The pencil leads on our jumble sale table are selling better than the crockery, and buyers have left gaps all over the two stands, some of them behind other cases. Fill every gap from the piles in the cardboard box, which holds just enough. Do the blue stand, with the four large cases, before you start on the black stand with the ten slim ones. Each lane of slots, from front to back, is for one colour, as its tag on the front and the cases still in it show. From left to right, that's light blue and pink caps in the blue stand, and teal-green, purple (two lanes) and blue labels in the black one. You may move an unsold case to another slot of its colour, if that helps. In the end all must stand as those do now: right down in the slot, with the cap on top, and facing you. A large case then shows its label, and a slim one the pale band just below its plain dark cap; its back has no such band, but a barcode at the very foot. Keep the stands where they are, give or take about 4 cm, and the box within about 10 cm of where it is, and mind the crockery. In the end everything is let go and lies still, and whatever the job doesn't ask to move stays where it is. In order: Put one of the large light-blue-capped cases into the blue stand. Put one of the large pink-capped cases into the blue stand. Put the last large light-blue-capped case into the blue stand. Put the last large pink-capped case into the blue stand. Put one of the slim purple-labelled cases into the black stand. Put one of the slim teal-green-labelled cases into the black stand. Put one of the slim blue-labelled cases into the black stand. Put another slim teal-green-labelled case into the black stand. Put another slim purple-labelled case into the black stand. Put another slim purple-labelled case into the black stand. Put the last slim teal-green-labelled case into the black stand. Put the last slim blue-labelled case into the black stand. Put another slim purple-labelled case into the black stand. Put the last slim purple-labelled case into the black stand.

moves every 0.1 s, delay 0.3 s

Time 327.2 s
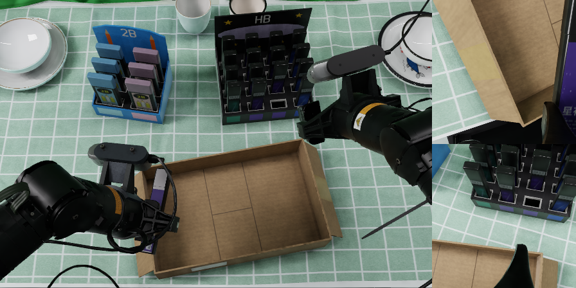C566 R539661336474580554593506536064 L477675292528595516595476479022

R490504468499483501500 L501488494510515494490
R488503465500481502500 L502488493511517493490
R485501459502477503500 L503488491512520492490
R483499458503476504500 L504487490513522492490
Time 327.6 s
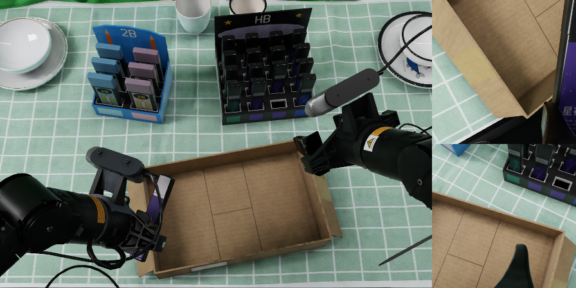C566 R536661326464580548585506553064 L476673289535592517588474461022

R483498459505477505500 L506487491514522492490
R483497460506477505500 L508487491515522492490
R483495461507478506500 L509488492515521491490
R483494462508478507500 L510488492515521491490
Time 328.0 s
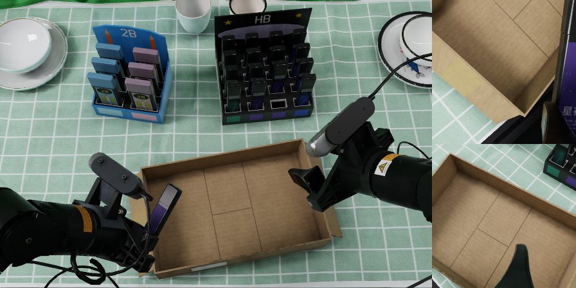C566 R532659314451577541570507571064 L476671285545588518576473441022

R483492464510479507500 L512488493515520491490
R484492465511480508500 L513487493516520491490
R485491466512481508500 L514487494517519491490
R485490467513481509500 L514486495517519490490
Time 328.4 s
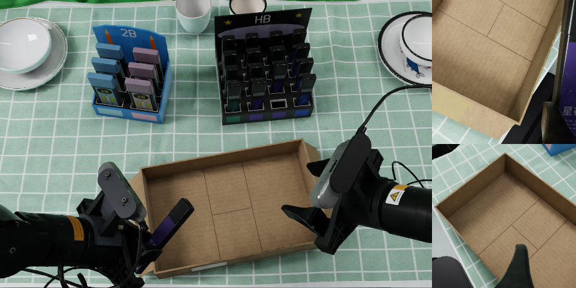C566 R527656302436569535550503587064 L477670282556581517557477421022

R486489468514482509500 L515486496517519490490
R487488469514483509500 L516486496517519490490
R488487470515485509500 L516486497518518489490
R489487471516485510500 L517486498518517489490
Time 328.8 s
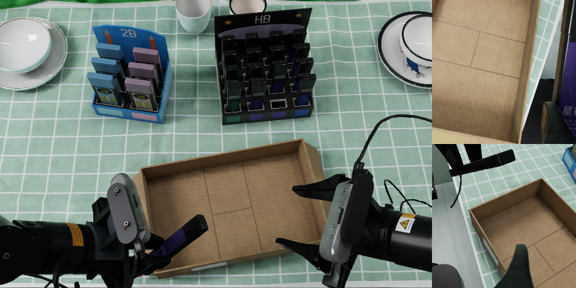C566 R523652292423557530531492595064 L481668280566573516537487408022

R491488474515487510500 L518486500519516489490
R492489476514488509500 L518486501519516489490
R494494483508492506500 L513490502513510492490
R496496489504495504500 L513490503513509492490
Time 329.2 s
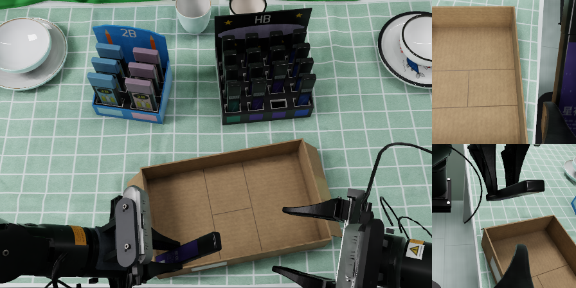C566 R520646283414543527518475595064 L486666279576564513516501401022

R497499492502497503500 L513491504512508492490
R497500492501497503500 L513492504512508493490
R498501494500497502500 L512493504511507494490
R498502495499498501500 L511494504510506494490
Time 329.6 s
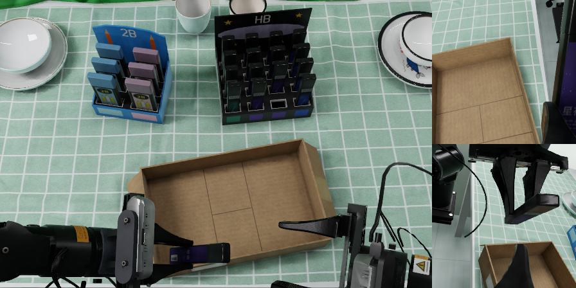C566 R518643279409534525512464592064 L490664280583554512504517401022

R498503496498498501500 L510495504510506494490
R498503497497498501500 L510494503509505495490
R498504497497498501500 L508494503508504495490
R498504497497498501500 L507495504506503496490
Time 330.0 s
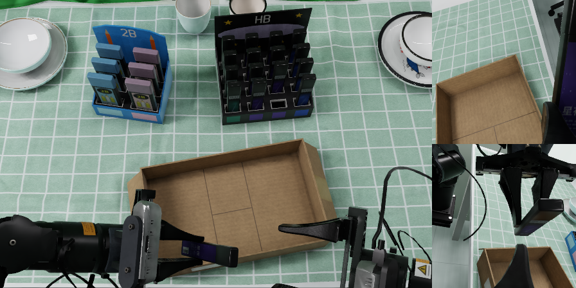C566 R518642278408532525512461591064 L493663282587547512497528404022

R499503498 L505496502504502497490
R499502499 L504497502502501498490
L502497501
L502497500
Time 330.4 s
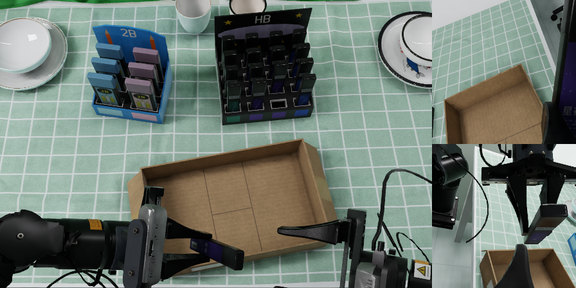C566 R518642277408531524511462592064 L496663283589544511494535407022

L502497500
L502497500
L501497500
L501497500
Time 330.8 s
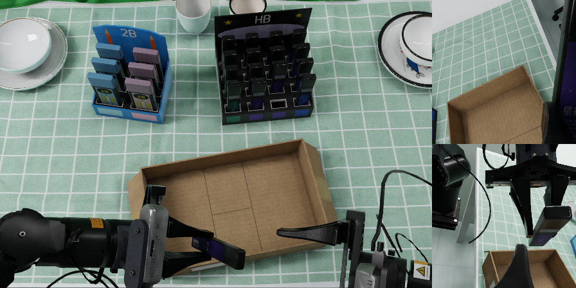C566 R518643276408531523510463592064 L496663284589543511494537407022

L501498500
hold
hold
hold
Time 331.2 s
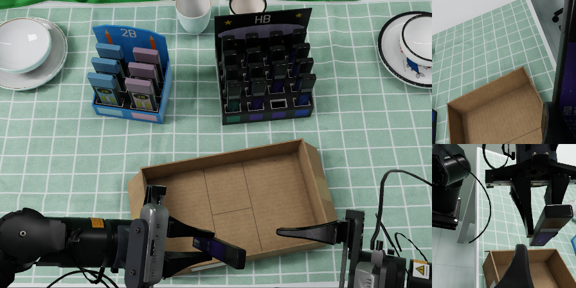C566 R518643277408531523510463592064 L496662284590543511494536407022

hold
R498500500
R496500501
R490500502500501500485
R486500504500502500485
R481500507500502500482
R477500509500503500489
R479499508501503500495
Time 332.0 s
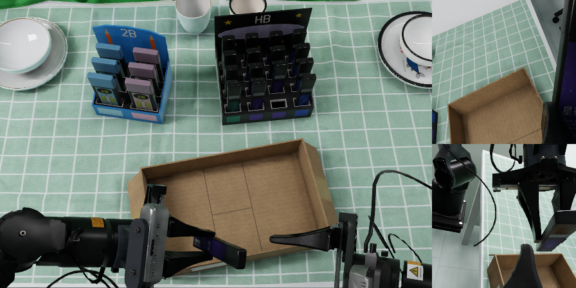C566 R515643275407531520508464593054 L497662284590542511494537407022

R482497508502503501500
R487497507
R489499505 L500500497
R493501504 L500500496
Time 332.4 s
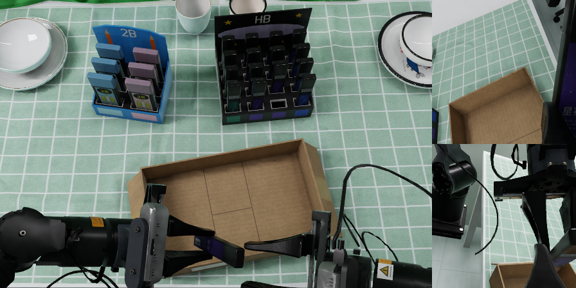C566 R508644276407531520509465593040 L496662285590542512495537407022

R496501504 L501499495
R497502503 L501499495
R498502503 L501499494
R499500502 L501499495
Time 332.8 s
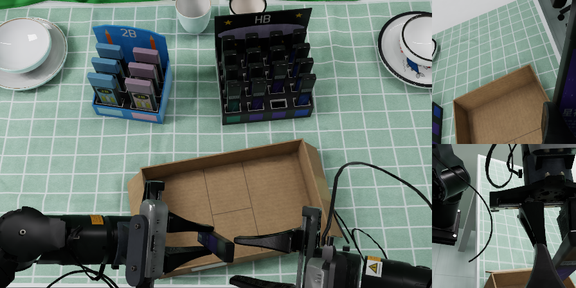C566 R506643277407530522510464593040 L496662286589543514496537407022

R500499502 L500499496
R500498501501501500460
R500498501501501500460
R500498501501500500475
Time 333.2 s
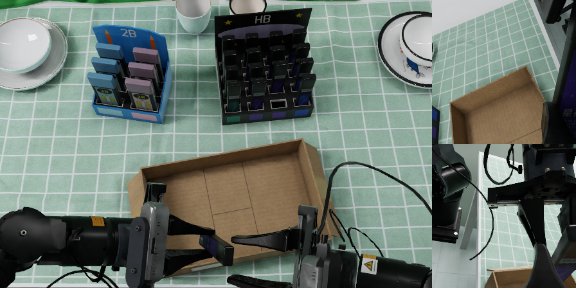C566 R505644278407531521510465593040 L497662284590543512495537407022

R500499500500500500479
R500499499500499500479
R500499499500499500479
hold
